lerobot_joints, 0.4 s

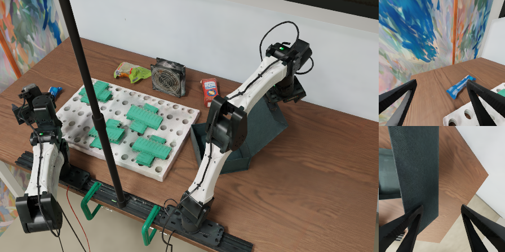R joints -20 113 126 -83 1 -58, 403 -402 279, 32 -14 -94, 57 -77 30, 69. L joints 32 1 3 -7 -37 1, 121 445 207, 36 93 -6, 93 -36 -6, 91. Camera -445 -429 1050, 61 26 -75, 40 -92 1
{"right_j1.pos": -19.6, "right_j2.pos": 113.3, "right_j3.pos": 126.3, "right_j4.pos": -82.9, "right_j5.pos": 1.1, "right_j6.pos": -58.2, "right_grip.pos": 76, "left_j1.pos": 32.3, "left_j2.pos": 1.2, "left_j3.pos": 3.2, "left_j4.pos": -7.2, "left_j5.pos": -36.9, "left_j6.pos": 0.5, "left_grip.pos": 100}

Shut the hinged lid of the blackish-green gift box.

{"right_j1.pos": -13.9, "right_j2.pos": 107.3, "right_j3.pos": 118.4, "right_j4.pos": -88.0, "right_j5.pos": 0.3, "right_j6.pos": -52.3, "right_grip.pos": 77, "left_j1.pos": 32.3, "left_j2.pos": 1.2, "left_j3.pos": 3.2, "left_j4.pos": -7.2, "left_j5.pos": -36.9, "left_j6.pos": 0.5, "left_grip.pos": 100}
